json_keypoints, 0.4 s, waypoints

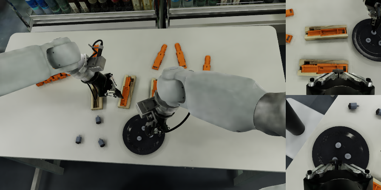R 403 -106 19, -17 30 -94, 87 50 1, 5. L 540 12 29, -6 -39 -92, -99 11 2, 0. Camera 154 -205 872, 42 15 -90, 6 -99 -13
{"right": {"points": [422.7, -141.5, 132.1, 392.0, -111.7, 19.4, 413.3, -99.4, 19.5]}, "left": {"points": [546.7, 58.9, 139.5, 529.8, 12.7, 29.6, 549.6, 10.6, 29.3]}}

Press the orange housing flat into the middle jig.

{"right": {"points": [422.8, -141.6, 132.2, 394.1, -110.6, 19.5, 411.4, -100.6, 19.6]}, "left": {"points": [547.1, 59.1, 140.2, 525.9, 13.3, 30.4, 554.9, 10.3, 30.0]}}
